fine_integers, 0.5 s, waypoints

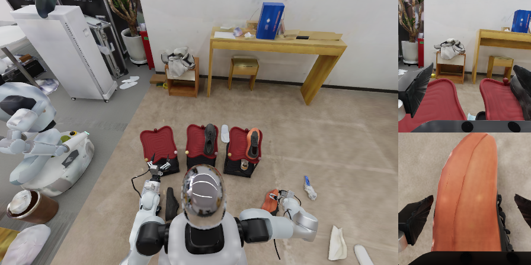R 327 -667 69, 48 -9 -87, -46 -87 -17, 93. L 500 235 597, 96 -18 19, -20 -98 7, 94. Camera -128 24 1557, 64 -4 -77, -7 -100 0
32718,-66707,6853,-28933,7843,-7810,9316,49975,23537,59673,18729,-1073,22654,9360

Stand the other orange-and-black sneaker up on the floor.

34907,-66995,3253,-28938,7866,-7832,9330,49975,23537,59673,18729,-1073,22654,9360
